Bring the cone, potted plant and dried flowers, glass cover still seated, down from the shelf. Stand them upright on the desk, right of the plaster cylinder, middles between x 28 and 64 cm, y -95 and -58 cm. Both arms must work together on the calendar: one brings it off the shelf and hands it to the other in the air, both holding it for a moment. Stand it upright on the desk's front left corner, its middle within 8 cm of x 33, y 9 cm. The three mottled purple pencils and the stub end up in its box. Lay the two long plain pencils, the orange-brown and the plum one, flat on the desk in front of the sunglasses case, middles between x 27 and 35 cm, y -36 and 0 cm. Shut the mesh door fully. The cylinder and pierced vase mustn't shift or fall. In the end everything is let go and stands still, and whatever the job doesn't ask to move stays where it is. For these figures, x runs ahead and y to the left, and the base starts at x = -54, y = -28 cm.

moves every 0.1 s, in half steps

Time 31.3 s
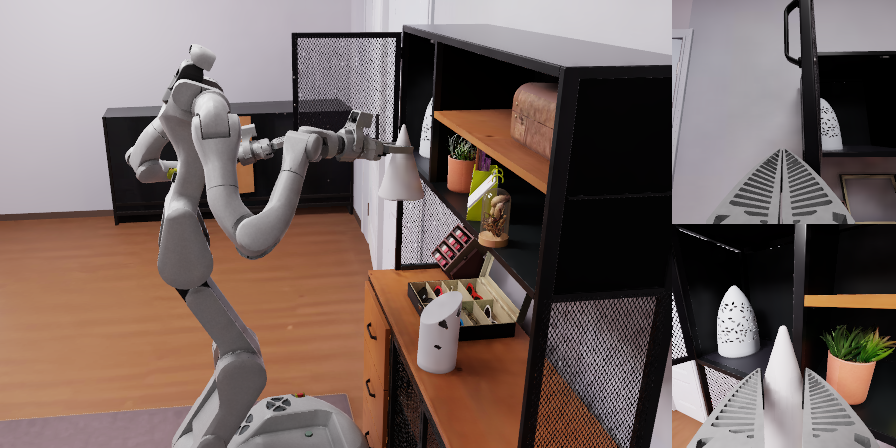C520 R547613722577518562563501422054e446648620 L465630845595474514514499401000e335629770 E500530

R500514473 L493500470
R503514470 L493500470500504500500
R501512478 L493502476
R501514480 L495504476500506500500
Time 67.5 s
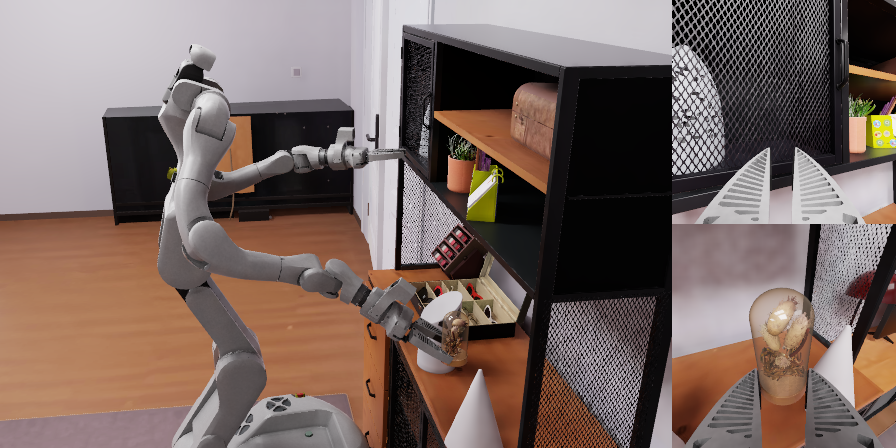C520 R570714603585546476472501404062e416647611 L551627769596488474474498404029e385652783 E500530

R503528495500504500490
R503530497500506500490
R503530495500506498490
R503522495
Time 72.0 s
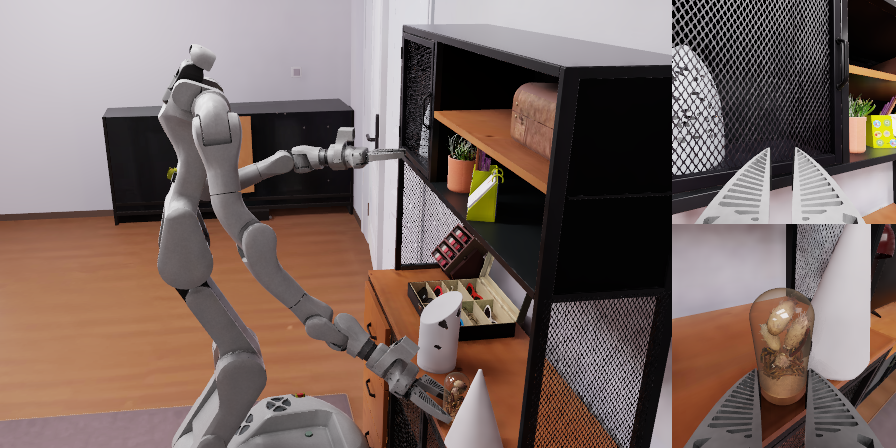C520 R572753598582545464459502409062e443654644 L551627769596488474474498404029e385652783 E500530

R497506503
R495506503
R495506503
R496506499
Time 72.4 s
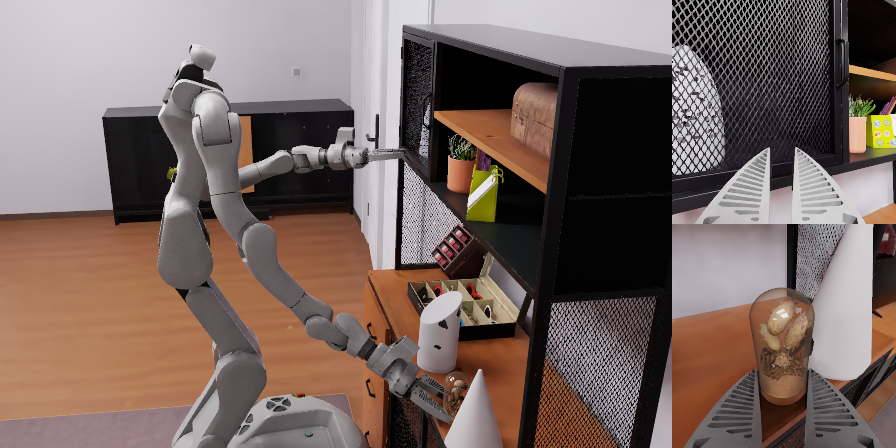C520 R572753599582545465460502409062e443654644 L551627769596488474474498404029e385652783 E500530

R496506499
R496506499
R496506499500502502519
R496506499500502502519
R496506499500502502518
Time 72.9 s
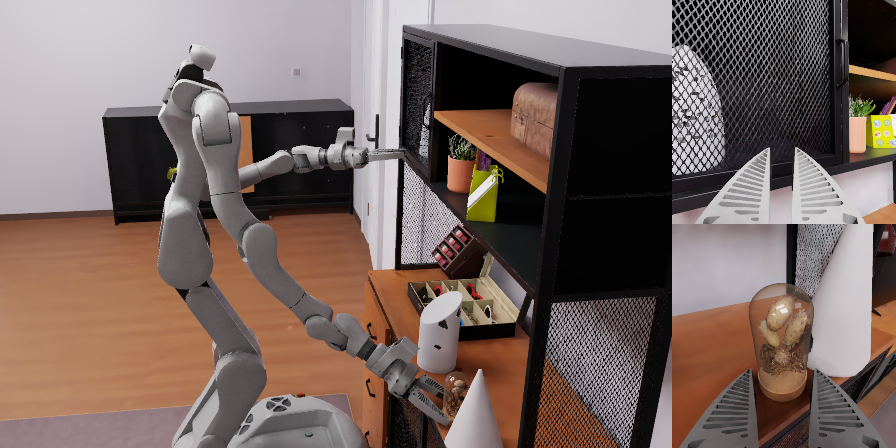C520 R571754599581546464459502409077e443654644 L551627769596488474474498404029e385652783 E500530

hold
hold
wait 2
R491490504
R482480508
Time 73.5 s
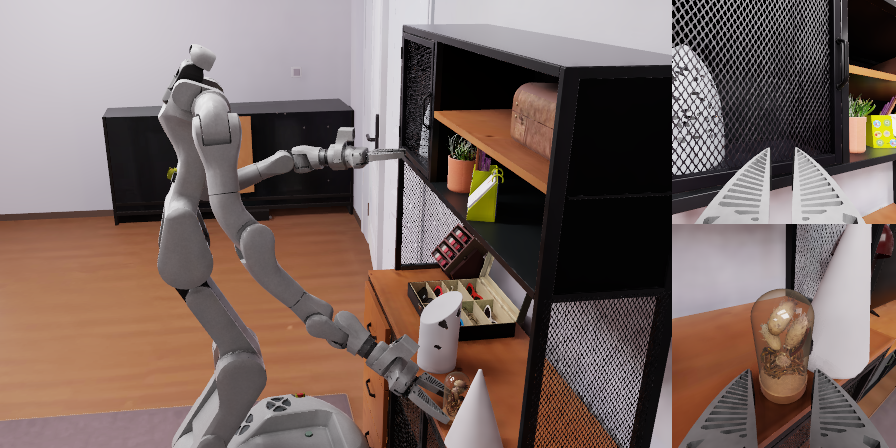C520 R571752600581546464458502409079e439655642 L551627769596488474474498404029e385652783 E500530

R458462519500496500500
R441446525
R438432537500490500500
R445424549500482498500
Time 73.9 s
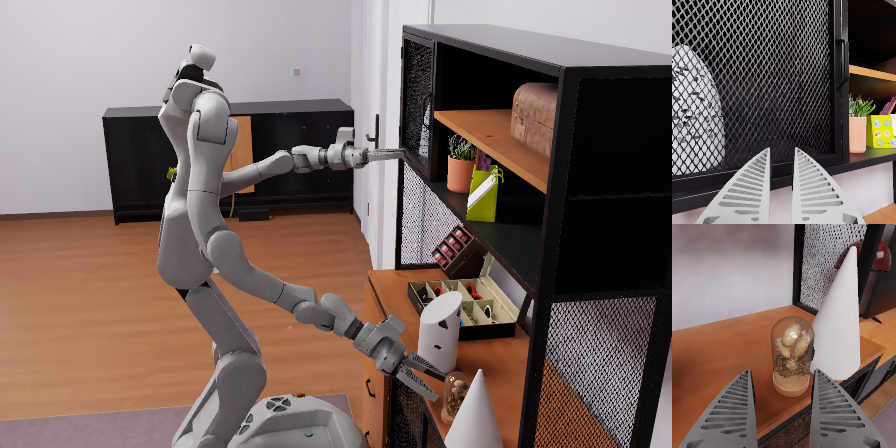C520 R563739608584544469464502407079e420655630 L551627769596488474474498404029e385652783 E500530

R459416558499474496500
R468414564498470493500
R475412568498468491500e438464440
R479412571498466491500
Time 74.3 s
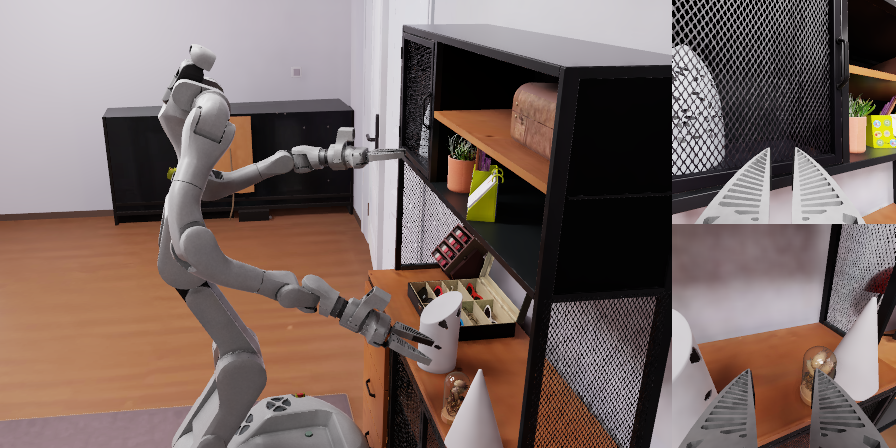C520 R559721622591539486484503401079e406648617 L551627769596488474474498404029e385652783 E500530

R480412573498466491500
R480410573498464491500
R482408574498464493500
R480410575498466493500
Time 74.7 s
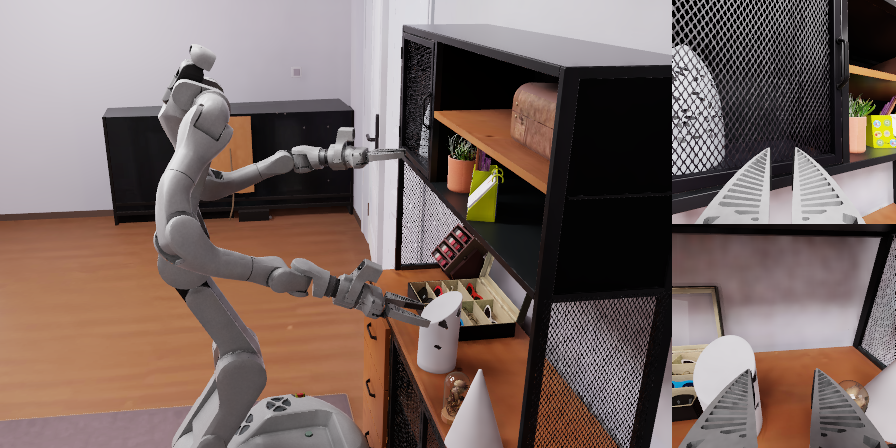C520 R556702637594533509508502400079e400640606 L551627769596488474474498404029e385652783 E500530

R483414580500470492500e484466465
R487418581502474492500e489476477
R496418585502482492505
R501418589502486492505
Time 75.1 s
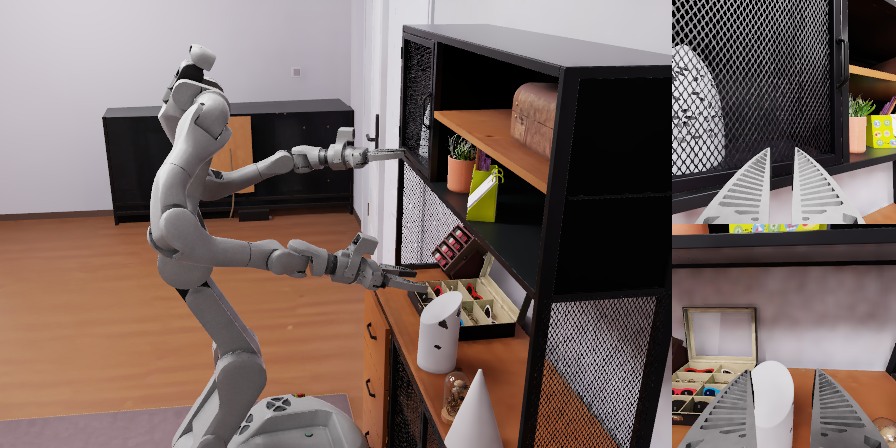C520 R555685653593527523524502403082e399636601 L551627769596488474474498404029e385652783 E500530

R505416592502488490506
R506414594503488488500
R508412595503490488505
R511412593503490488500
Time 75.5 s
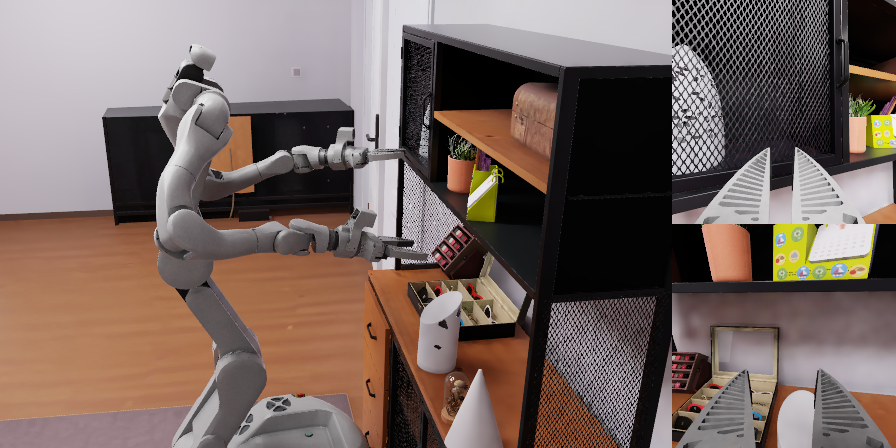C520 R555670672593521531531502405088e403638601 L551627769596488474474498404029e385652783 E500530

R513408592503490488505e530526522
R513408592503490488500e535530527
R511408591505492489505
R514406588505492489500
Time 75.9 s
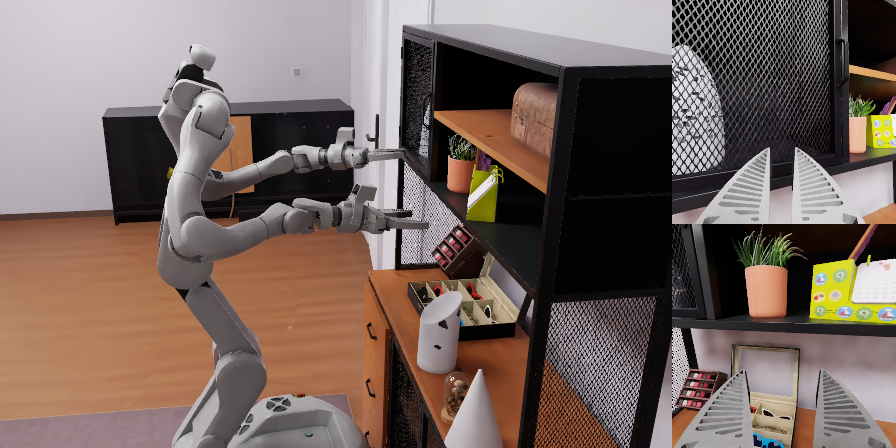C520 R557654690592514537537501407093e411643606 L551627769596488474474498404029e385652783 E500530

R523400577502496492500
R529396569501500494500
R540388557503506497500
R549384545502510500500
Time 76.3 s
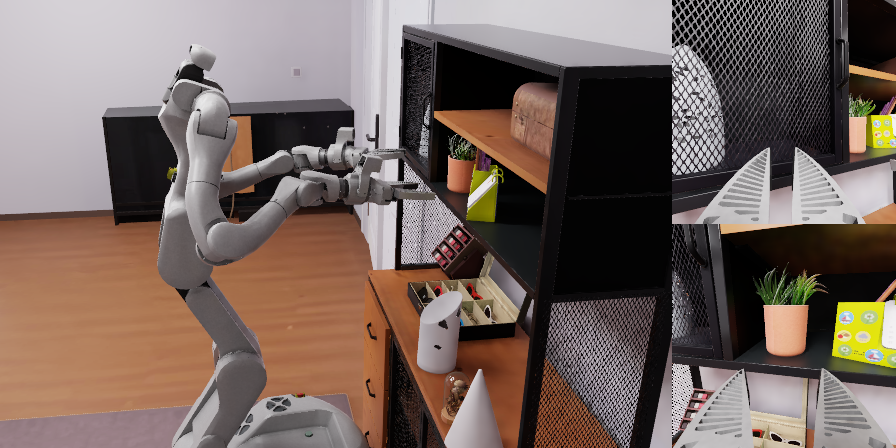C520 R563637701593514535535501406094e425649616 L551627769596488474474498404029e385652783 E500530

R549384536500512502500
R547388534500512500500e607524637
R534414529500508498500e570516622
R522442522
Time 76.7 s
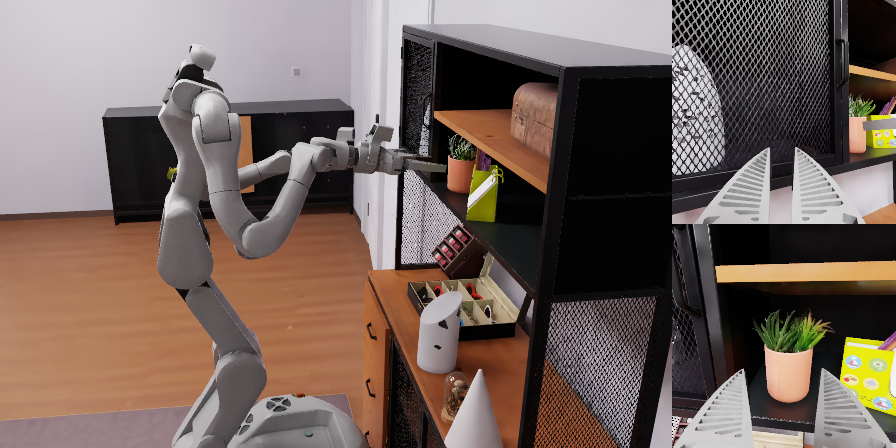C520 R571619707595515528528500404094e443654637 L551627769596488474474498404029e385652783 E500530

R510472509
R503490503e507502524
Re500502516
hold
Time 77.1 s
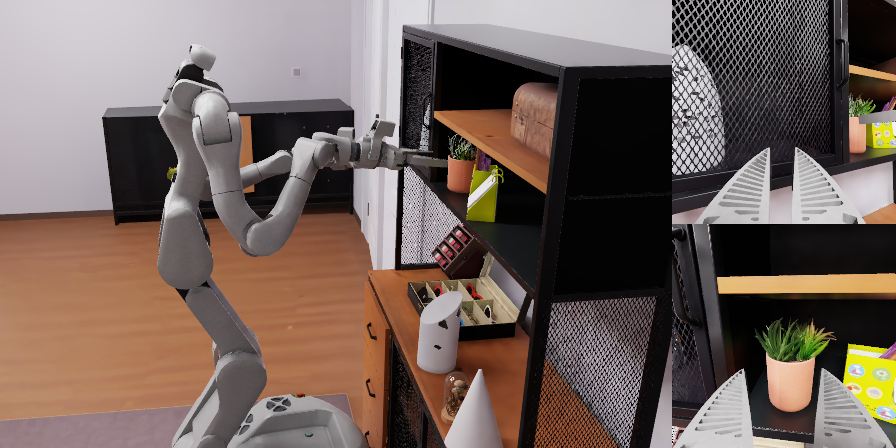C520 R572617708595514528528500404094e445654642 L551627769596488474474498404029e385652783 E500530

hold
hold
R508502500501504504500
R516504500501506506500
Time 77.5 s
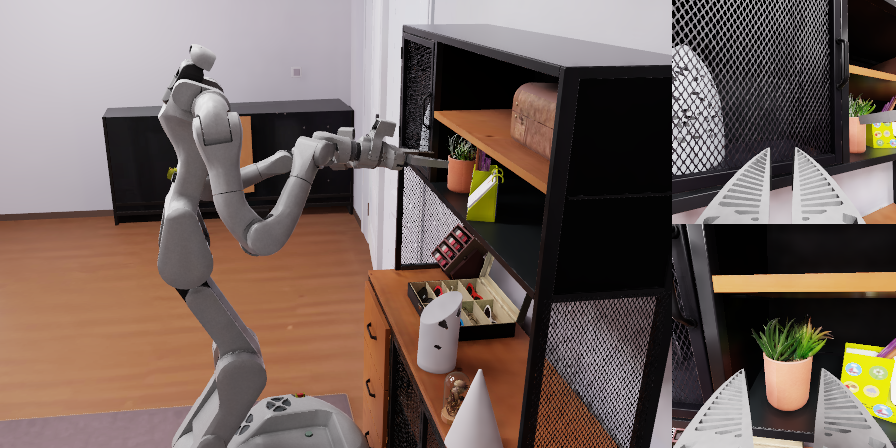C520 R572618707595516526526501403094e445654644 L551627769596488474474498404029e385652783 E500530

R523504506501508506500
R527508507499508506500e512496562
R529508509499506506500e509496566
R526508510501506506500
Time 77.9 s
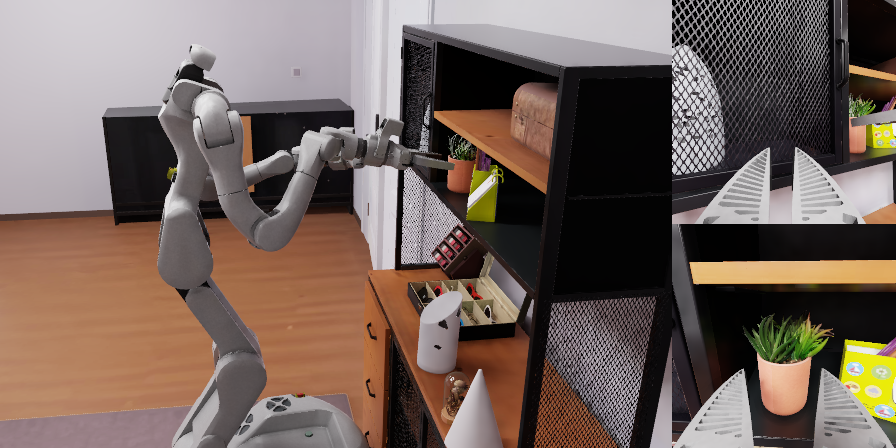C520 R578619707596520520521501402094e448653654 L551627769596488474474498404029e385652783 E500530

R525504506501506504500
R524502504499506504500
R518502502e505492538
R515502506500504502500e500494535
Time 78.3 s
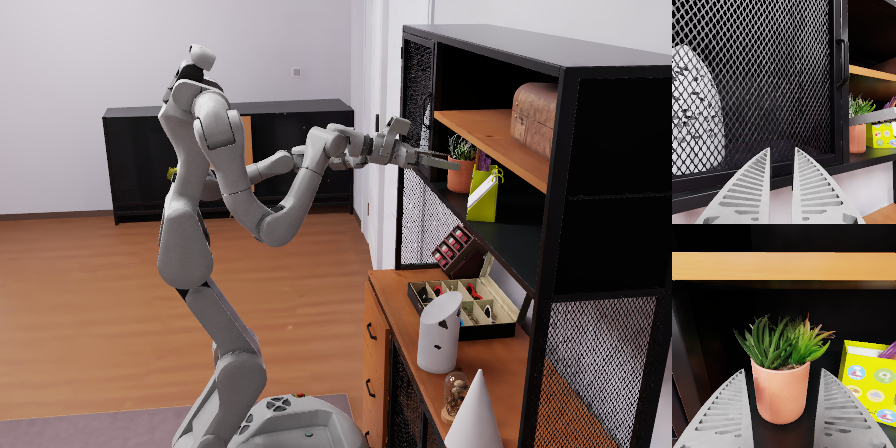C520 R582620707596522517517501401094e450651661 L551627769596488474474498404029e385652783 E500530

R514506510
R516504504
R516500504
R514500503e502496519
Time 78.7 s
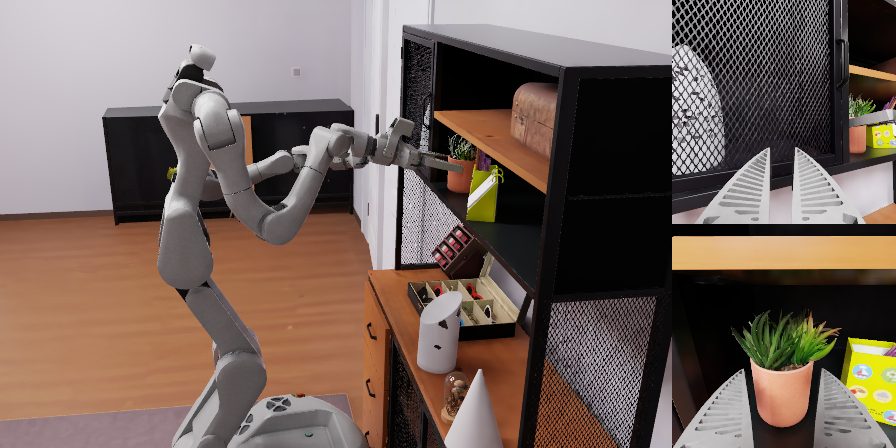C520 R584621708596523516516501401094e451651663 L551627769596488474474498404029e385652783 E500530

R512500503500502500500e499496522
R509506504
R512506501
R510500502
